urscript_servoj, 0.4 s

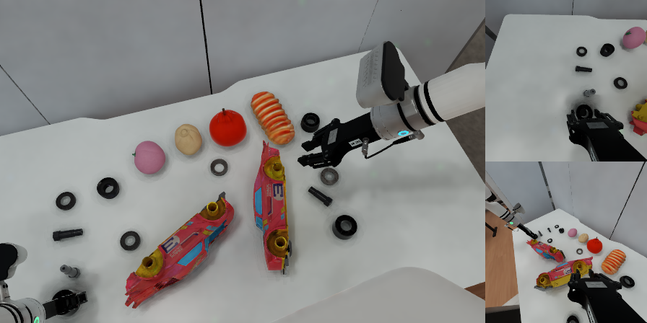R joints 27 84 -98 -82 87 73 -42, 386 -145 172, 22 62 -75, 82 -53 -19, 30. L joints -11 -74 131 98 -46 -54 -44, 285 338 28, 26 0 -97, 2 -100 1, 58. Camera 122 48 748, 43 -12 -89, -28 -96 0
servoj([0.4768, 1.4613, -1.7027, -1.4333, 1.5167, 1.2815, -0.7274]) # right
rq_move(133) # right
servoj([-0.1845, -1.2948, 2.2922, 1.7141, -0.8034, -0.9350, -0.7681]) # left
rq_move(17) # left

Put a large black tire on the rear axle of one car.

rq_move(118) # right
servoj([-0.1912, -1.2992, 2.2948, 1.7059, -0.8027, -0.9348, -0.7666]) # left
rq_move(35) # left
